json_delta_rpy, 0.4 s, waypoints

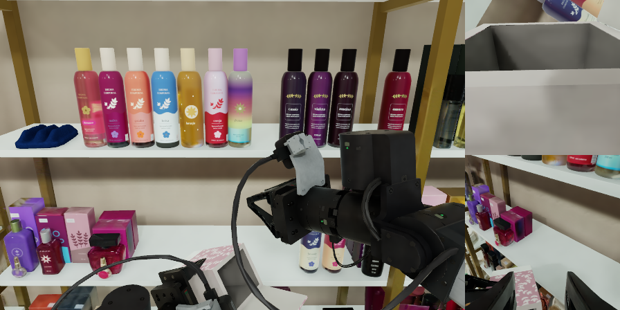R 307 -59 284, 74 63 -21, 65 -75 4, 37. L 320 27 109, 84 -55 -1, -29 -42 -86, 82. Camera -124 -7 498, 95 -1 -32, -1 -100 0

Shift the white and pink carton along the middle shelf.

{"right": {"position": {"x": 97.5, "y": -0.8, "z": 154.4}, "rotation": {"roll": 16.6, "pitch": -16.2, "yaw": -14.1}, "grip": 0.39}, "left": {"position": {"x": 50.5, "y": -7.1, "z": 7.9}, "rotation": {"roll": -22.5, "pitch": 5.8, "yaw": 21.9}, "grip": 0.71}}
